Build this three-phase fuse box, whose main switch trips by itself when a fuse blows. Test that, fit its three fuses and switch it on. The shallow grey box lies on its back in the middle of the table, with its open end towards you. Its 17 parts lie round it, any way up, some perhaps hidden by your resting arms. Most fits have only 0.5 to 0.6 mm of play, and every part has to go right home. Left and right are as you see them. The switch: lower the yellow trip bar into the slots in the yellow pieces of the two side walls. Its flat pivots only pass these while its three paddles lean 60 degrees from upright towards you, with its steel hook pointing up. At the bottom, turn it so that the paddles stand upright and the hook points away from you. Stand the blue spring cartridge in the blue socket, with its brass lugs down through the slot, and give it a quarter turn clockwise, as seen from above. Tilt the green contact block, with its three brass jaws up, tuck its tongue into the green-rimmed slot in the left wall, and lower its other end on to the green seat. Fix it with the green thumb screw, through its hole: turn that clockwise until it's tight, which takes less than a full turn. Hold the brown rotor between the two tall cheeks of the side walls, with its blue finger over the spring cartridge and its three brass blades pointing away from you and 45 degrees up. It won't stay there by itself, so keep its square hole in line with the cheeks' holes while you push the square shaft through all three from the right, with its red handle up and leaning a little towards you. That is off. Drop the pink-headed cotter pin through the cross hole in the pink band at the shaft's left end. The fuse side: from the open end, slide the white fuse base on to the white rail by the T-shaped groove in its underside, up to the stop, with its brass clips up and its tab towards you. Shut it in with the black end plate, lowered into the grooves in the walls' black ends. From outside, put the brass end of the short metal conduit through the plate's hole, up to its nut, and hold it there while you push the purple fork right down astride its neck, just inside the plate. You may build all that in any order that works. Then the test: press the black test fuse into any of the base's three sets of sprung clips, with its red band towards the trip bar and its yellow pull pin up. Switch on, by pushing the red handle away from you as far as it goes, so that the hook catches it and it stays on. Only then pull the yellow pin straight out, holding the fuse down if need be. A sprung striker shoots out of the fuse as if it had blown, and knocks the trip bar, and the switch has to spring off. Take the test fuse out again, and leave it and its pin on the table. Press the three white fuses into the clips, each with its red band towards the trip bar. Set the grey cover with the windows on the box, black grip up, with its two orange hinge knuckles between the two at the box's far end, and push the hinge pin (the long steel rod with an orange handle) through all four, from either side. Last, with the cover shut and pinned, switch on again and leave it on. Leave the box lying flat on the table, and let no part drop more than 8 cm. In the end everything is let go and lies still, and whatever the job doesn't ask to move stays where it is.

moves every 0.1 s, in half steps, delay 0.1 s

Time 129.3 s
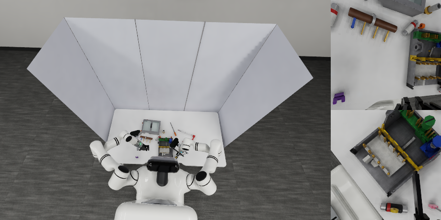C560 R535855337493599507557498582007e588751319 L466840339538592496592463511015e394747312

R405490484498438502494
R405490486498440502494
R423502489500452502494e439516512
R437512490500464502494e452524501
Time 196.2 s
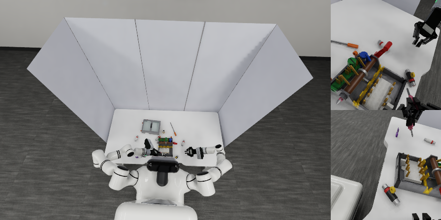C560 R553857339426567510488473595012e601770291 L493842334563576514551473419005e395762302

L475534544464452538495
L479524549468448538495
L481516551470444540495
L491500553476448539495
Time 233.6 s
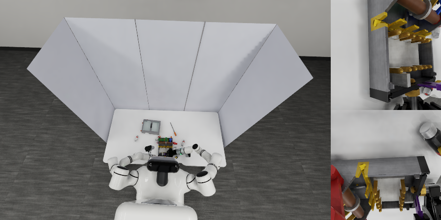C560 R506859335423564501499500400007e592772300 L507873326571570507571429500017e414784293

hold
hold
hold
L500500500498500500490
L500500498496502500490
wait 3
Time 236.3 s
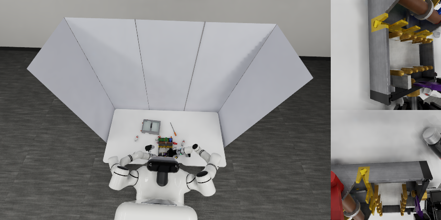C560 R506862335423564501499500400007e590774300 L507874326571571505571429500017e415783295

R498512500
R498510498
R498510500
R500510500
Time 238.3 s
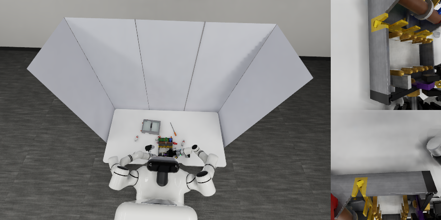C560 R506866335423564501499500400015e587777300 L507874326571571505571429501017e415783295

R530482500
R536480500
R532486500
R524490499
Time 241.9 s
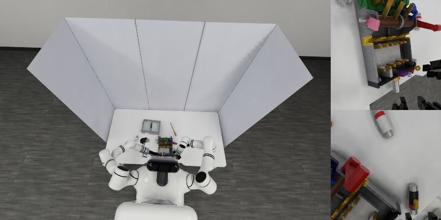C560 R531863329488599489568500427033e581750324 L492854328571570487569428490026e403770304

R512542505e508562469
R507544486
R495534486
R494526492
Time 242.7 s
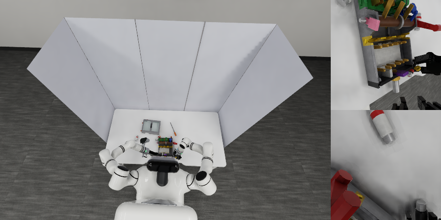C560 R532875331488599489568500426033e580763317 L492854328571570487569428490026e403770304

R498506496500502500476
R498502496500502500476
R500502498498500500486
R502502498498498500491
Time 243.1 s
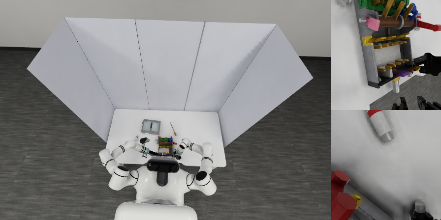C560 R532876331487599489567500426020e579764317 L492854328571570487569428490026e403770304

R500502498500500500491
R500502498500500500491
hold
hold
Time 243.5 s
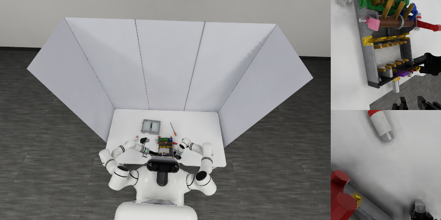C560 R532876331487599489567500426020e580764317 L492854328571570487569428490026e403770304

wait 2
R500484498 L494494502502506502500
R500466498 L490488507502512504500
R512456505504506496490 L485482513504518508500
R521456511510512493490 L483478513504524508500
R533462514515518491490e540482492 L487482511502520506500
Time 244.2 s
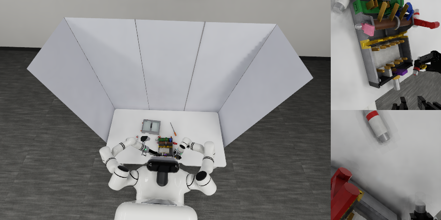C560 R532870330488599490564500423020e583761317 L490851329566572481570431481026e404767308

R541468516517526489490e539492484 L492488506502514504500
R523470511513542491490 L496494502502506502500
R499468512512554493490
R467466510508564498490
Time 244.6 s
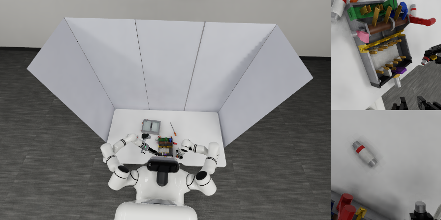C560 R537863333494600503540506409020e587759316 L488849330563574477570433474026e405764313

R444468505502574502490
R430472504500576506490e446546495
R432478504500576506490e439550490
R440490502498580506490
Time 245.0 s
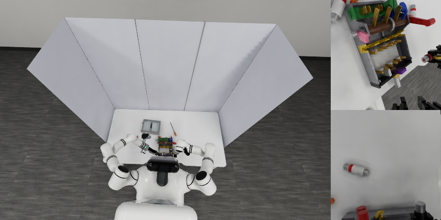C560 R526856336496599509482509402020e580765316 L488849330563574477570433474026e405764313

R444496509500584506490
R455506519502586508490
R461514518503586510490
R473524522502586508490
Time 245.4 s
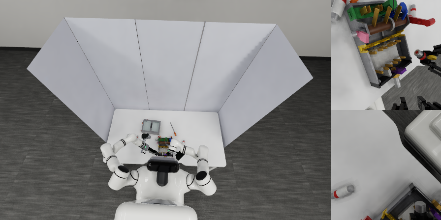C560 R516856340498599513425507435019e568773313 L488849330563574477570433474026e405764313

R477528521503584510490
R481526517503570510490
R485524513502556508490
R490522509502536506490
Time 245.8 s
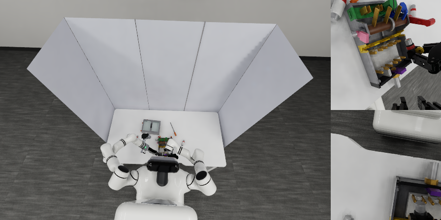C560 R513861345500599517401502488019e561778309 L488849330563574477570433474026e405764313

R492522502500518504490e495492510
R498514500498508500490e501488516
R502500506
R502498504
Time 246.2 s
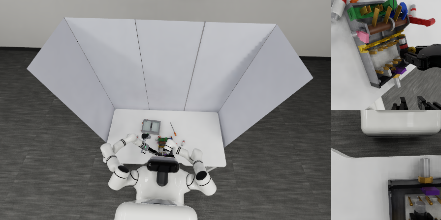C560 R511864346500599517400500501019e559778309 L488849330563574477570433474026e405764313

hold
hold
R500502500
R502504500500500496490
R500510500
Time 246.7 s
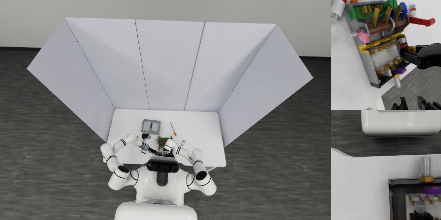C560 R512864346501599517400501501019e558777309 L488849330563574477570433474026e405764313

R496514498e501486514
R498516498e505484518
R502510506
R500510502
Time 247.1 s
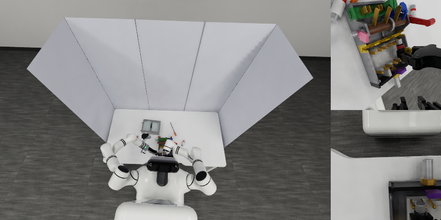C560 R511867346502599517400502501019e557775311 L488849330563574477570433474026e405764313

R502512500
R500512498e503488512
R500510498e503484516
R500502504
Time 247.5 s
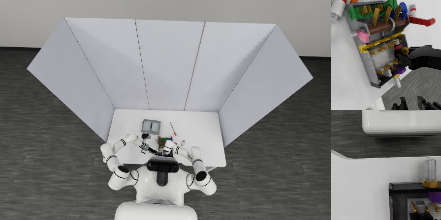C560 R512869346502599517400502501019e557775312 L488849330563574477570433474026e405764313

hold
hold
hold
R500502502502500500514
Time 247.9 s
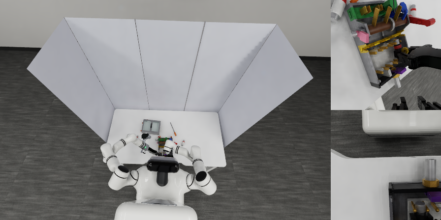C560 R512869346502599517400502501019e557774313 L488849330563574477570433474026e405764313

R500502502502500500506
hold
hold
hold
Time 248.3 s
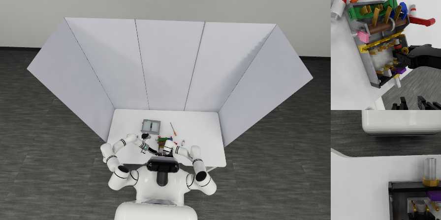C560 R512870346502598518400502501026e557774313 L488849330563574477570433474026e405764313

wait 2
R500486498 L498502502492502502500
R500470494 L496504504486502507500
R502448494 L500504508483504509500
R500432492 L500504508477504511500
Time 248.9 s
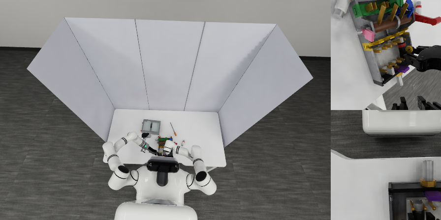C560 R511865345502598517400502501026e559772314 L487850331560575472572434478026e409764316

R502430496500494500515e518466529 L502502508483504509500
R506434498500490498515e518462529 L504500504488504505500
R519446515500474494509 L502500500494502502500
R521458523500458492500 L504498500
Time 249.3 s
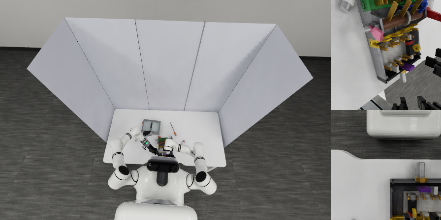C560 R512852343501599517400502493039e562767319 L486851332555575462576437484026e419764323

R532466532499442490491
R534472536499428488491
R540472540499424488494
R538470536499424488500
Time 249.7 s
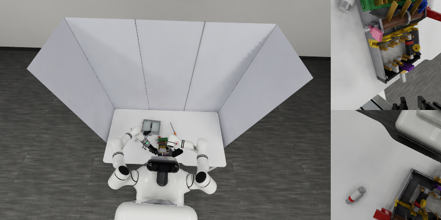C560 R518846348501599516416509447032e567759323 L487851332554575462576437484026e420763323

R540472534499424488500e532472506
R540472532497422488500e532476502
R539478522497432490500
R533478520500438492500
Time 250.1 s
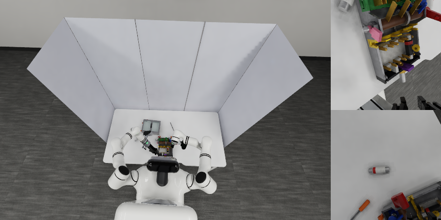C560 R525841354501599514463514408031e574752325 L487850332555575462576437484026e420763323

R525492517500452494500
R519506517500464494500
R511534513500480496500
R505554512500492500500
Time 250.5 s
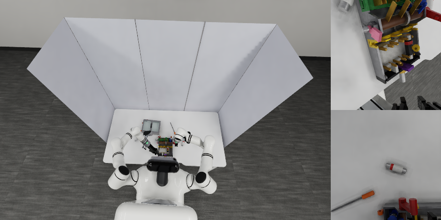C560 R530841358501599514497514401031e577749325 L487850332555575462576437484026e420763323

R498560504
R498556504
R496540502e485534489
R496528500e489528491
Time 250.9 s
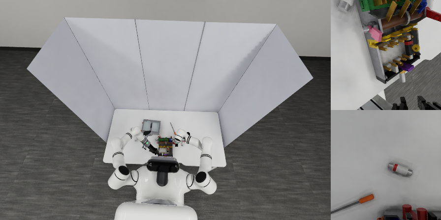C560 R531852360500599514499514401031e575755324 L487850332555575462576437484026e420763323

R496516498
R498506498
hold
hold
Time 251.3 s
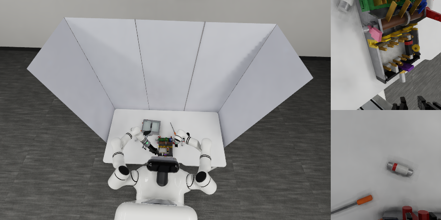C560 R531855360500599514499514401031e574757323 L487850332555575462576437484026e420763323

hold
R499494510
R499490520
R496488530
R496490532
R496494536
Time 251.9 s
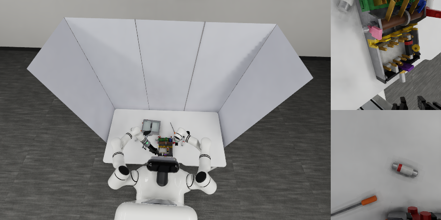C560 R531854364500599513499513401031e572756324 L487850332555575462576437484026e420763323

R494498534
R494502532
R494504528
R493504520
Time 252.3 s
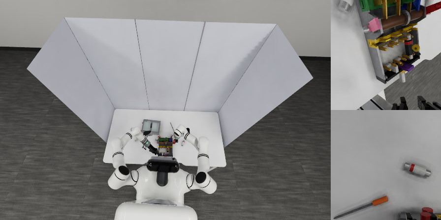C560 R532854371501599514500514401031e568756325 L487850332555575462576437484026e420763323

R493504512
R492504508
R494502508
R494500506
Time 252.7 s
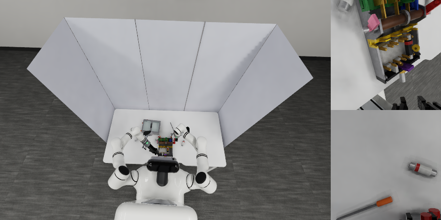C560 R531855373501599514499514401031e565756325 L487850332555575462576437484026e420763323

R494498504
R494498502
R494498502
R494498502
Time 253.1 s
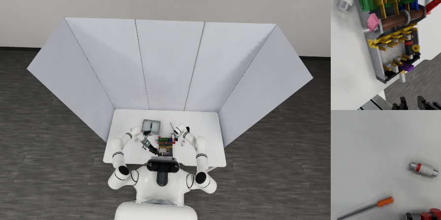C560 R531855374501599514499514401031e564756325 L487850332555575462576437484026e420763323

R494496500
R496498500
hold
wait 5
R497490488
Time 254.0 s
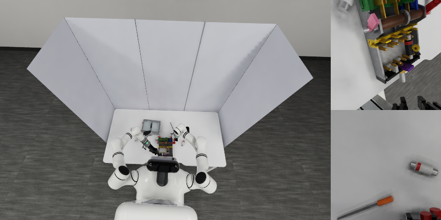C560 R531855374500599514499514401031e565756325 L487850332555575462576437484026e420763323

R497482476
R501464478
R511450483
R518456493
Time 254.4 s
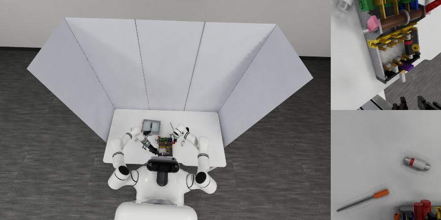C560 R529849370498599514499514401031e569754326 L487850332555575462576437484026e420763323

R514468497
R512484497
R510496499
R510502497
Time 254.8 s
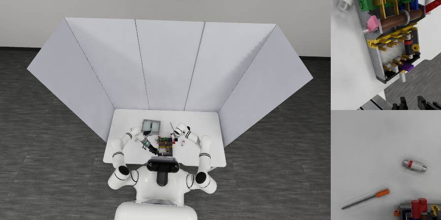C560 R529844370499599514499514401031e571751326 L487850332555575462576437484026e420763323

R508502498
R508502498
R510502497
R506502498
R504502500
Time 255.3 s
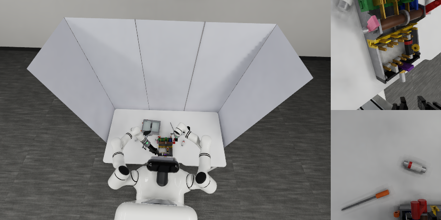C560 R530843369499599514499514401031e571751326 L487850332555575462576437484026e420763323

R504502500
hold
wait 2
R500484496 L496494504500506502500
R500466494 L492488508502512504500
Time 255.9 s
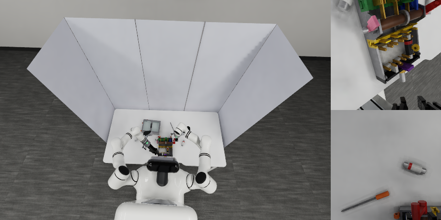C560 R530843369500599514499514401031e572750326 L487850332554575461576437483026e421763324

R498456496502508500488 L491482515504520506500
R496456494502514502488 L485478517504524508500
R489482489500526504493 L491482517502520508500
R485508485500540506500 L493488510500514506500
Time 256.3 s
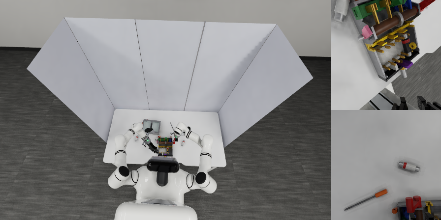C560 R530836367501599514490514401020e573748327 L485846335545578456575440472026e427759328

R472532474500554508500 L496494502500508502500
R468544464501566510500
R463542456501570510500
R461536454501574512500e474564473
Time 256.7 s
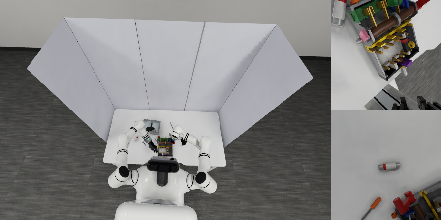C560 R525842362501599515447513417020e570753325 L484845336542578454575441468026e432758330

R459528450503576514500e474566469
R461526444501578512500
R461512446501570512500
R463502450501564512500
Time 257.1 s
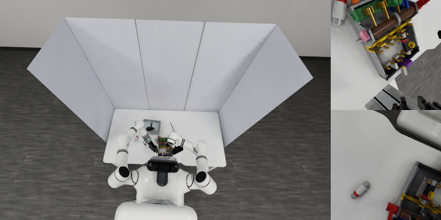C560 R517847352502599517408508462020e565764320 L484845336542578454575441468026e432758330

R472506460501552510500
R476514469500538508500
R485532485500522504500
R492548496500510502500
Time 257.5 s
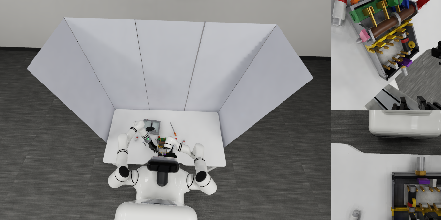C560 R512849346501598517400502496020e561770316 L484845336542578454575441468026e432758330

R498544502500506502500
R498534502e502494506
R500518502e503488510
R502500508
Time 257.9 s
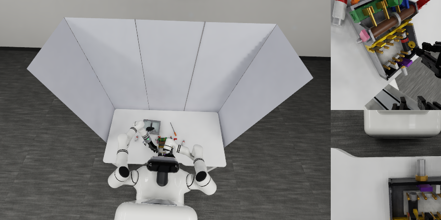C560 R511857345501599517400501499020e560772315 L484845336542578454575441468026e432758330

R502498504
hold
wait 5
R498510504500502496500
R498522506499502490500
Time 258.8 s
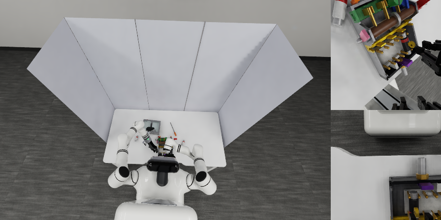C560 R512858346502598517400502500020e560771315 L484845336542578454575441468026e432758330

R494528502500500494500
R494528500
R500524502e490490509
R500520500e493486512
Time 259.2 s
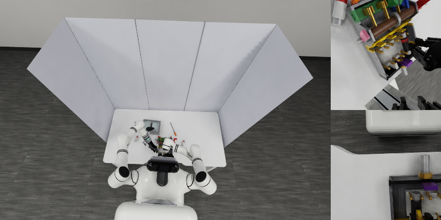C560 R511863347505598517400505501020e556771315 L484845336542578454575441468026e432758330

R500506506502500498480
R502502502502500498480
R500500498500498500492
hold
